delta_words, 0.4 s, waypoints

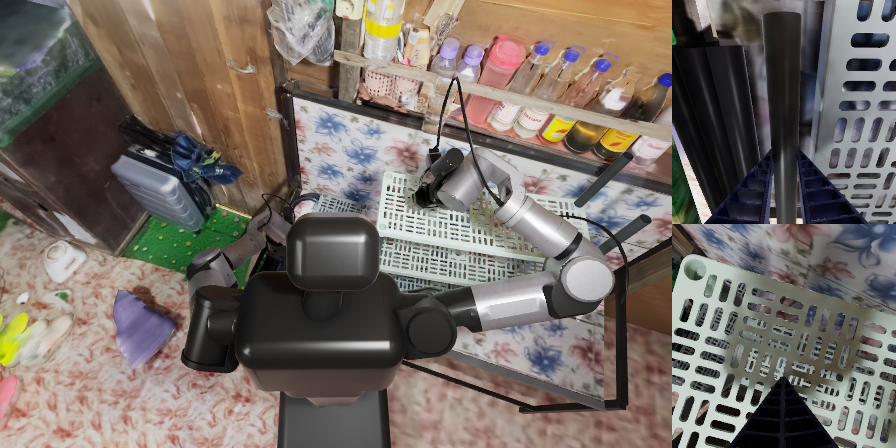R 249 857 519, -6 90 42, 99 0 14, 0. L -197 1332 541, 0 100 0, 95 0 -30, 24. Camera 1353, 0 88 47, 100 0 0

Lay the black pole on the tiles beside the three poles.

R right 1 down 4 near 2 tipnear 1 L down 3 tipaway 0 close 24
